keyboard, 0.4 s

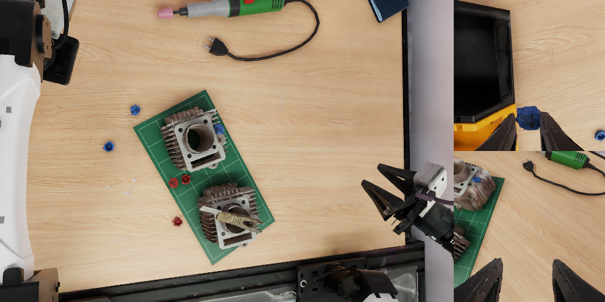R 460 494 -43, -49 64 59, 76 -1 65, 41. L -90 591 150, 2 99 16, 97 2 -25, 18. Camera 714, 33 94 1, 94 -33 0

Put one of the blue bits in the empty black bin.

L> a41 f6 w37 i6 l2 x4
